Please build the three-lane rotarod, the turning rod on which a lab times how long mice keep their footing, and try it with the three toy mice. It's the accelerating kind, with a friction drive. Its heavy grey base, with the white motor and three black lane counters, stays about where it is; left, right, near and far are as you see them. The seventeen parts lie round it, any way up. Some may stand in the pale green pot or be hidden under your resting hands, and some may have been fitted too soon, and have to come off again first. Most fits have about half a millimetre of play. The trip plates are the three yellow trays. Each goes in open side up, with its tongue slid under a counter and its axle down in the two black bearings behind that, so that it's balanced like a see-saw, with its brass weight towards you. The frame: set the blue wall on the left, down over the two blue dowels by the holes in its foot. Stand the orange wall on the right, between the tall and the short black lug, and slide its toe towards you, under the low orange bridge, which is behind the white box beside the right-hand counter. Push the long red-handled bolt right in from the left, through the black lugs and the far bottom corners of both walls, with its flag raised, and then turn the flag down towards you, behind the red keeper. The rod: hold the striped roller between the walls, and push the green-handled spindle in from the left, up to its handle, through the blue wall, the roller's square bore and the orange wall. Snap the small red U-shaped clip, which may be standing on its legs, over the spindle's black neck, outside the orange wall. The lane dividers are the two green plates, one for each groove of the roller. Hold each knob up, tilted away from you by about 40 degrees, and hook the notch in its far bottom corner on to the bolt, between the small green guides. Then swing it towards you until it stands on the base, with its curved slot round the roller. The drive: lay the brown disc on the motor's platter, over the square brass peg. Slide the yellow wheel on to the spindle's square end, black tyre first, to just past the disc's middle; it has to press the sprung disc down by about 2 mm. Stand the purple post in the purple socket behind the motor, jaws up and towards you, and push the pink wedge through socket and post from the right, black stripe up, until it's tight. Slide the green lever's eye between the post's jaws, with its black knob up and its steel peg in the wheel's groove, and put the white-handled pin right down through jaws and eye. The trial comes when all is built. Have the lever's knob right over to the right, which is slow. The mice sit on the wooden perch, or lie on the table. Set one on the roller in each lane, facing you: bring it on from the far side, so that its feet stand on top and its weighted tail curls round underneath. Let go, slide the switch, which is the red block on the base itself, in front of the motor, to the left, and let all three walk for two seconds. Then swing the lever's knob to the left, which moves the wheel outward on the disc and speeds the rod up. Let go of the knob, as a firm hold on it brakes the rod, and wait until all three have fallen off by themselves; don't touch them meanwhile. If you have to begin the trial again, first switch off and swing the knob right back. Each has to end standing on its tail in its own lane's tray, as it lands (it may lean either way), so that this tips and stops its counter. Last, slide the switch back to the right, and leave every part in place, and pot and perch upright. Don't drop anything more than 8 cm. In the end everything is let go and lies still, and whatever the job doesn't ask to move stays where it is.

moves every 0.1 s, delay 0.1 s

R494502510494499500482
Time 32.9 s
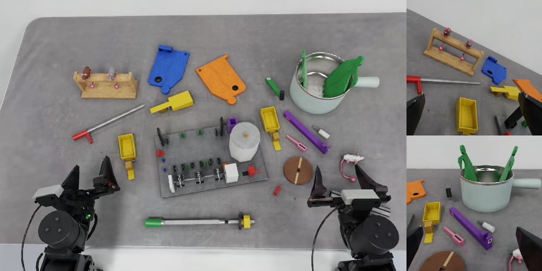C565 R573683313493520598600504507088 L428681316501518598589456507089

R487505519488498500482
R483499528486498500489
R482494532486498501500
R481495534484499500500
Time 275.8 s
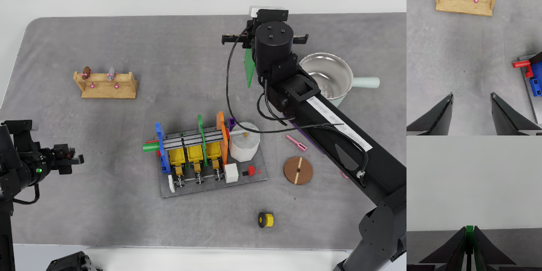C565 R524637384493522597599509505007 L418665316510581558599488501033

R465495492501499500494
R466495491501499500494
R465496489501499500494
R466497490501499501494
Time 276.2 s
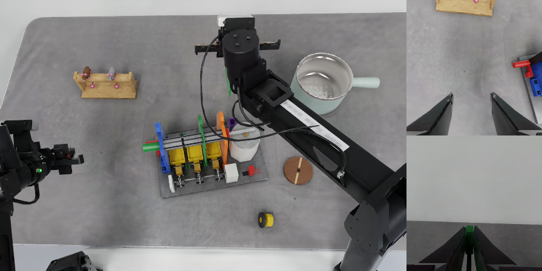C565 R510639380490525596599505509007 L418665316510581558599488501033

R466498489501498501494
R467499488501498501494
R466499488501499501494
R480495493
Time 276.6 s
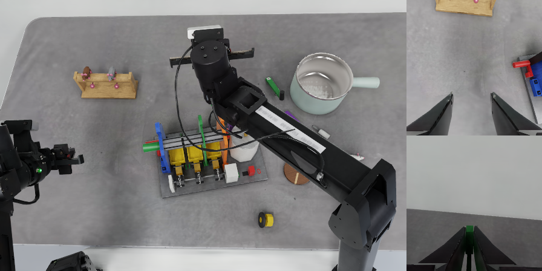C565 R496643375487528595599501513007 L418665316510581558599488501033

R481497492501500502494
R476498489501500502494
R470502486500499501494
R469507479500498501494
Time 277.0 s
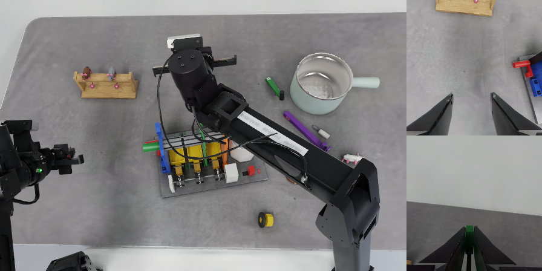C565 R487646371486530594599499515007 L418665316510581558599488501033

R476509478500498501494
R484507481
R490510493497501502494
R496511503494502502494
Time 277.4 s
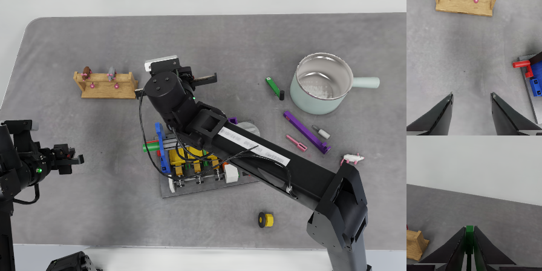C565 R478652363482534592598497520007 L418665316510581558599488501033

R498511506492501502494
R500504506496501503494
R499501505497501503494
R497500504497501503494
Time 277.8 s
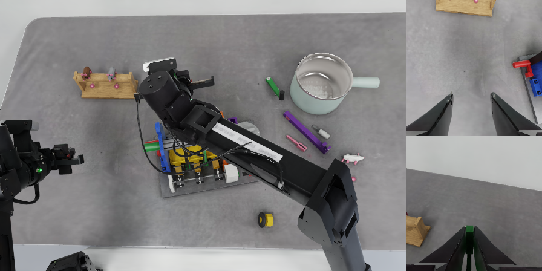C565 R477658363484543589598497520007 L418665316510581558599488501033

R497501504497501503494
R499502505498501503494
R499501505498501503494
R497500505498501503494
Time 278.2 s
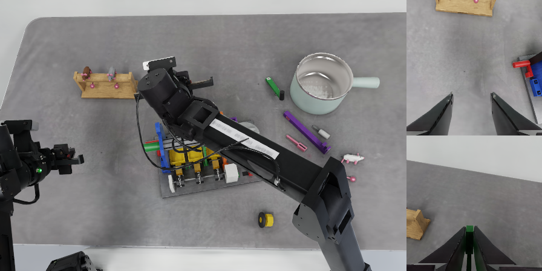C565 R477661364484548586598497520007 L418665316510581558599488501033

R497499505498501503494
R498497504500501503494
R498495504501501503494
R498492504502501504494
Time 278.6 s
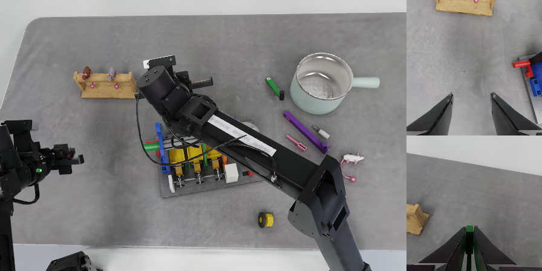C565 R477663364485552584598497520007 L418665316510581558599488501033

R498492503502501504494
R498492503502501504494
R498492503502501503494
R498492503502501503494
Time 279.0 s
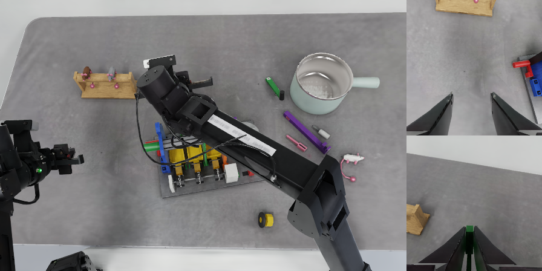C565 R477663364484552584598498520007 L418665316510581558599488501033

R499495502
R500498501
hold
hold
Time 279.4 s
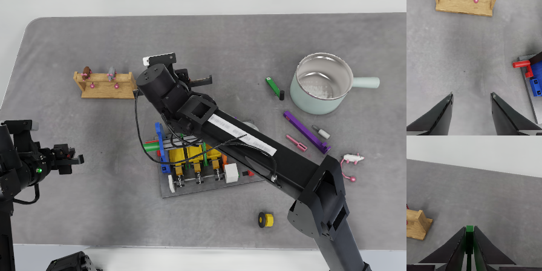C565 R476661365484550585598500519007 L418665316510581558599488501033

hold
R501503500499500500494
R500506500498500499494
R500509499496500499494
R499509498496500499494
R499508498496499500494
R499508498496499500494
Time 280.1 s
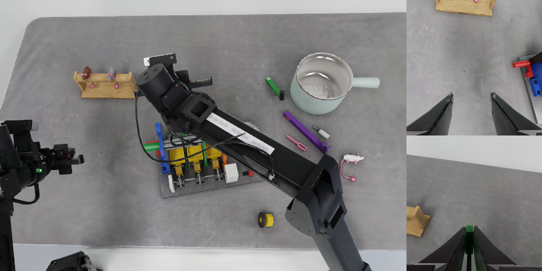C565 R477663365485553584598500518007 L418665316510581558599488501033

R499509498496499499494
R499507498497499499494
R499508497497499500494
R499508498496499500494
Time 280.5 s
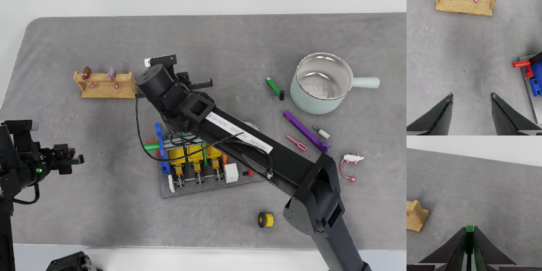C565 R477666365485556582598500518007 L418665316510581558599488501033

R499510498496499499494
R499508498496499499494
R499508497496499500494
R499508497496499500494
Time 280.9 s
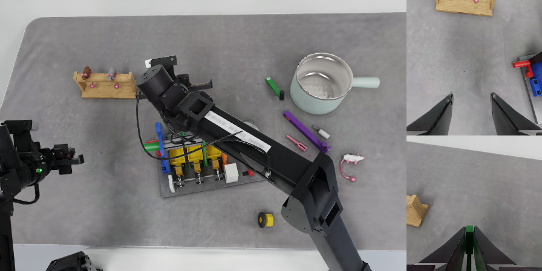C565 R477668364485559580598500518007 L418665316510581558599488501033

R499509498496500499494
R499508498497499499494
R500507496
R500507495
